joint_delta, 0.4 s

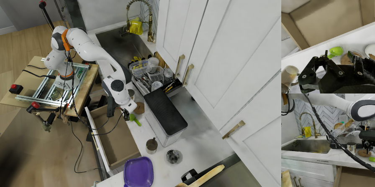R joints -7 28 -28 -91 21 121 -54, 615 -334 58, 9 3 -100, -21 98 1, 64. Camera 796 -838 1092, -10 55 -83, 98 18 -1

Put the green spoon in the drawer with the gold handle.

R496520509536505486489500
